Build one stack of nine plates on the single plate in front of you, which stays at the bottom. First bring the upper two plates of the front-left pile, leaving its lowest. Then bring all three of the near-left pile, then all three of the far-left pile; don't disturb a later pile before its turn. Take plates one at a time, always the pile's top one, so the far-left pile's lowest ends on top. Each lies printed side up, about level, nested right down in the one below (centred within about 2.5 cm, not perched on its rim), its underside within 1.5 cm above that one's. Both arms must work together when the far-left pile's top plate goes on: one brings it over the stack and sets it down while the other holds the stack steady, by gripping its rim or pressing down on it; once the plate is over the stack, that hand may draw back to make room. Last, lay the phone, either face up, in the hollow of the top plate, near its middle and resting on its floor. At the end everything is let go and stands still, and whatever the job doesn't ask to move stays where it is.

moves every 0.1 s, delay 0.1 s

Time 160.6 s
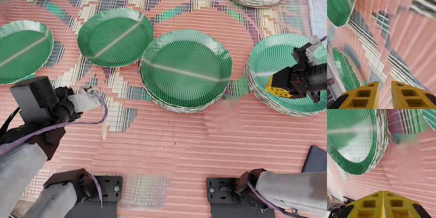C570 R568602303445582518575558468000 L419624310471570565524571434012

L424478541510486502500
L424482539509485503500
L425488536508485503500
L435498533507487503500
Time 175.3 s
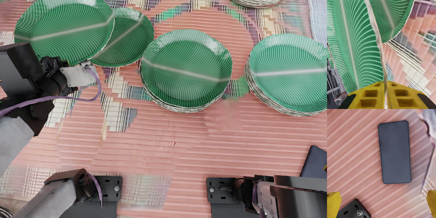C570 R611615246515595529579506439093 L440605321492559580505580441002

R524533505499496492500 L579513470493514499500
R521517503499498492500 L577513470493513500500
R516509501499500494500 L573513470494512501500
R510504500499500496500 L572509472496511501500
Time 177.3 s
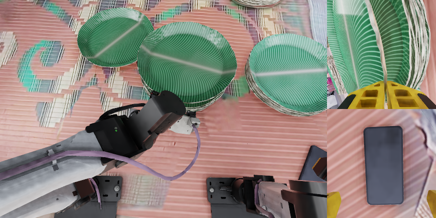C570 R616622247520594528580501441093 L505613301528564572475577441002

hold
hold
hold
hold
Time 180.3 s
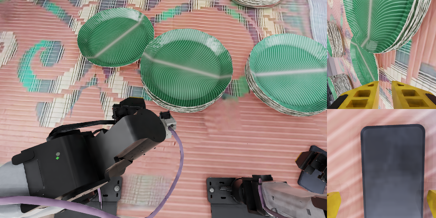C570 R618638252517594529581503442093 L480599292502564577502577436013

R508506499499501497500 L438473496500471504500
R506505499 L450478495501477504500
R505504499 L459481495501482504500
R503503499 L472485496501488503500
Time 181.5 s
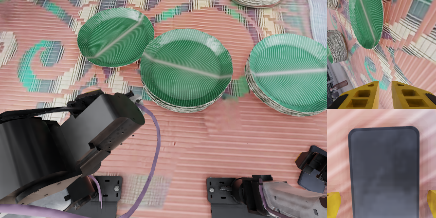C570 R620640252520594528581501441093 L462590291477564574518577439013

hold
hold
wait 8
R500500500500500500494
R500500500500500500494
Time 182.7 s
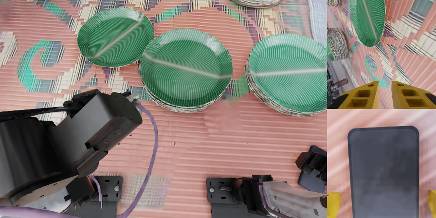C570 R620640252520594528581501441091 L461590291477563574518577439013

R500500500500500500488
R500500500500500500488
R500500500500500500488
R500500500500500500488
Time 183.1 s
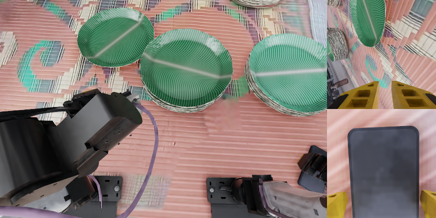C570 R620640252520594528581501441075 L461590291477563574518577440013

R500500500500500500488
R500500500501500500488
R499500500501500500494
R499500500501500500494
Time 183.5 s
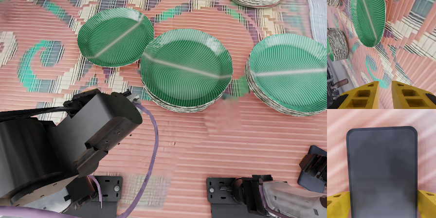C570 R620640252520594528581500441070 L461590291477563574518578440013

R499495501501500500494
R499490501501500500504
R500480500
R501470500
R503471500
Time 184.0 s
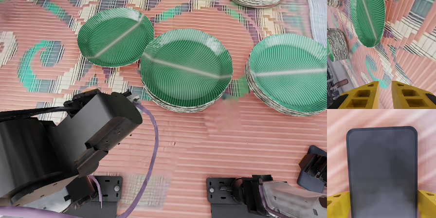C570 R618638252517594528581503441070 L461590291477563574518577439013

R505477501501500497500
R503486501
R503490501
R505490501501500497500
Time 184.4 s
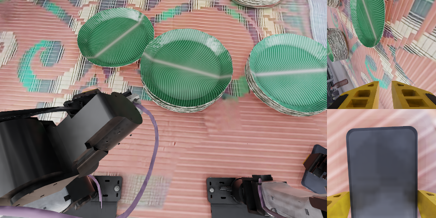C570 R618635252517595528581503441070 L461590291477563574518577439013

R507489501501500496500
R507490501501500496500
R507492501501500496500
R504496501
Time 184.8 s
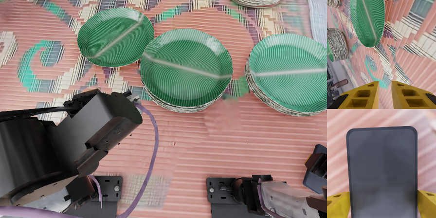C570 R619633252520594528581501441070 L461590291477563574518577439013

hold
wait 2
R499489502
R498478503
R496460505500499500500
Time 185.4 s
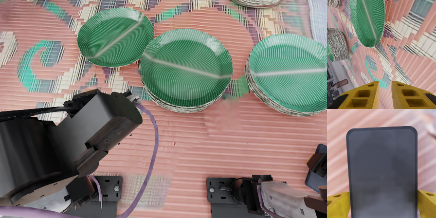C570 R620629252521594528581499441070 L461590291477563574518577439013

R493450506
R477444516500496503500
R462445523500494505500
R440464537499491507500
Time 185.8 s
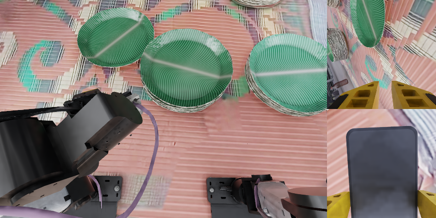C570 R619611257526592531583495445070 L461590291477563574518577439013

R427481545498489508500
R420499549497489509500
R422509547495492509500
R428515544494495508500
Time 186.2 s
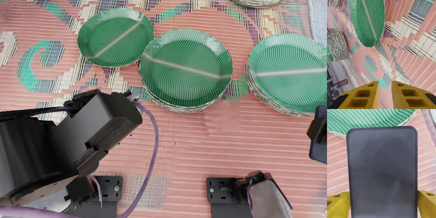C570 R594602277516591538594498466070 L461590291477563574518577439013

R435514544494498505500
R441511546495500502500
R446509550496501499500
R449506556499501497500
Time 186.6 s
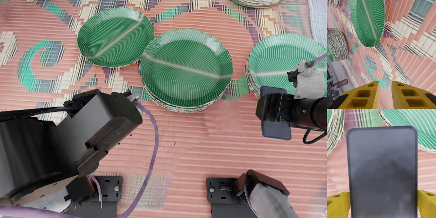C570 R567606291502595532599503485070 L461590291477563574518577439013

R450499564503500496500
R448495568506499496500
R446496570506497496500
R444498570506495496500
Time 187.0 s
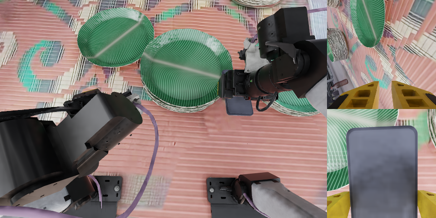C570 R546607309499595530600502496070 L461590291477563574518577439013

R443499569505493497500
R447510563505494497500
R452520558505494497500
R465534543504497496500
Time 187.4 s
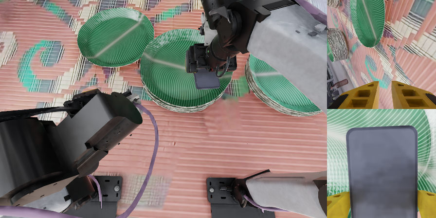C570 R526609328495595531600503507070 L461590291477563574518577439013

R476542534503499496500
R487539525504502496500
R493534522505503496500
R498527516505503496500
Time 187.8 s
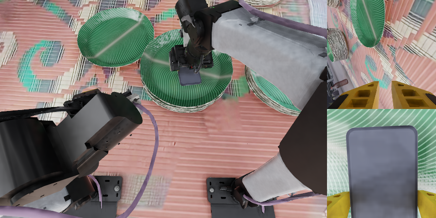C570 R518621335494595531599503510070 L461590291477563574518577439013

R501524510504502496500
R504521506503502496500
R505520505502502495500
R505518505502502495500
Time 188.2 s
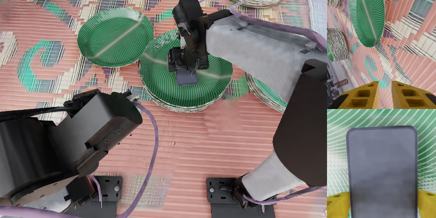C570 R517623336494594533600503509070 L461590291477563574518577439013

R505517504501502495500
R505516503501502495500
R505515502500502495500
R506515502500502495500
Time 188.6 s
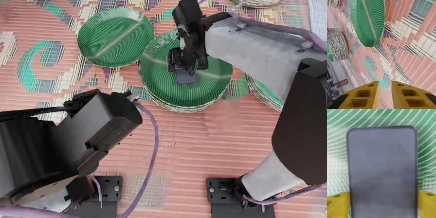C570 R517624337494594534600504509070 L461590291477563574518577439013

R506515501500502495500
R506514501500502495500
R505512501500501495500
R503507501501501497500
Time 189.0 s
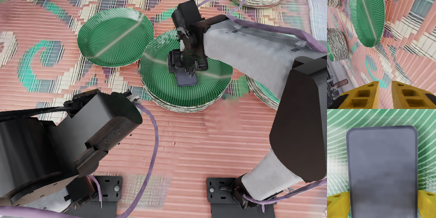C570 R518627337497594533600501508070 L461590291477563574518577439013

R502502501
hold
hold
hold
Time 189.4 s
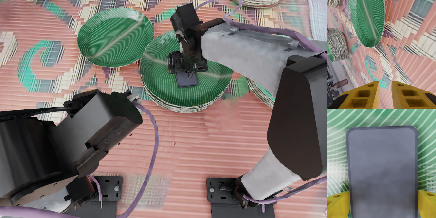C570 R518628338498594535600499508070 L461590291477563574518577439013

hold
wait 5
R500499498499500500520
R500500498499500500520
R500499499499500500518
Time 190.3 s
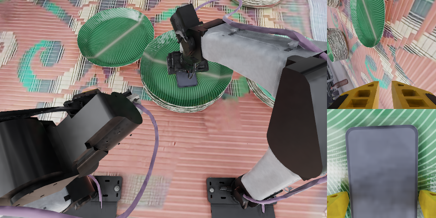C570 R518628337498594535600499508088 L461590291477563574518577439013

R500499499499500500506
hold
hold
R499498502
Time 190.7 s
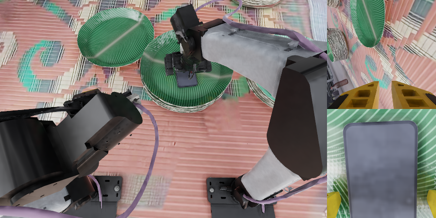C570 R519628336499594533600499508093 L461590291477563574518577439013

R499498502
R499486502
R498475502
R507459495
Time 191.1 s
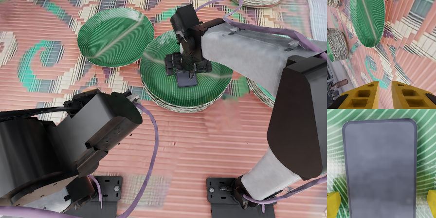C570 R519625337499594533600498508093 L461590291477563574518577439013

R516449486
R533447468
R546450457
R554459449
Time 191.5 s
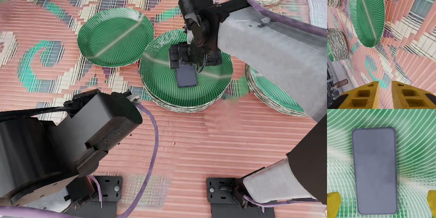C570 R529606329497592538600501505093 L461590291477563574518577439013

R554470443496497498500
R545480449494495498500
R538485454494494498500
R526492465494494498500
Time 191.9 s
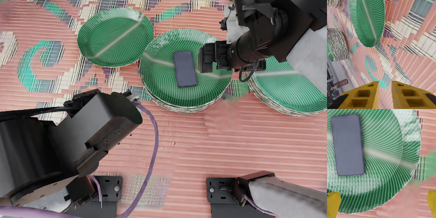C570 R544595317499592539600500503093 L461590291477563574518577439013

R519497472494494499500
R508503482494494499500
R502507489495495500500
R499507494496496500500
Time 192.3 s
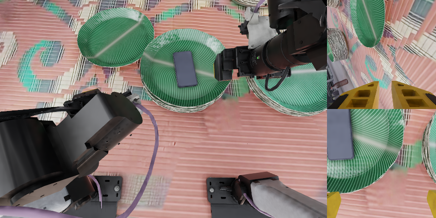C570 R549593311499593536600499505093 L461590291477563574518577439013

R499506496498497500500
R499506497498497500500
R499506498498498500500
R499504499
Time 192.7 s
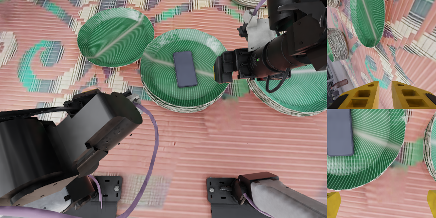C570 R548594310498594535600499507093 L461590291477563574518577439013

R500503499
R500502500
R500502500
hold
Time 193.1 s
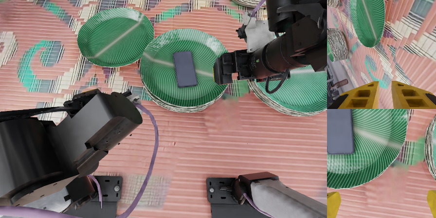C570 R548594310498594534600499508093 L461590291477563574518577439013

hold
hold
hold
hold
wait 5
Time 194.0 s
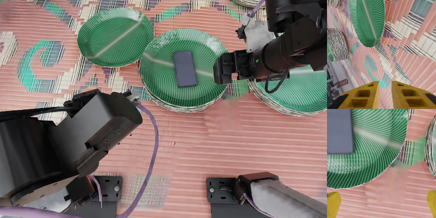C570 R548595310498594534600499508093 L461590291477563574518577439013

hold
hold
hold
hold
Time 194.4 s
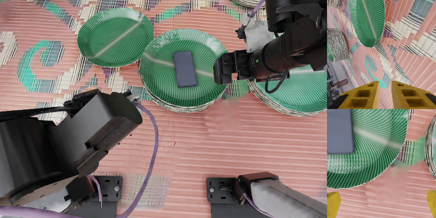C570 R548595310498594534600499508093 L461590291477563574518577439013

done
